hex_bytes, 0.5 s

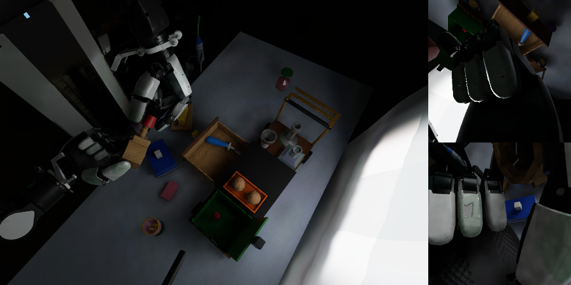R -184 453 184, 99 12 -8, -4 -32 -95, 52, tips 39 106 69, 39 29 76, 23 74 8, 39 72 -5, 53 72 -17. L -143 434 248, -11 16 -98, 58 81 6, 41, tips 29 -106 73, 30 -39 76, 20 -74 9, 32 -73 -5, 47 -73 -20. Camera 717, 0 91 41, 100 0 0

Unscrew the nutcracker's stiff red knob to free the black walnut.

84785687A78F756912EEB8008008008008008008008008008008008008008008007988076AF8068268317817FD7EE8037FF80C803800800800800800800800800800
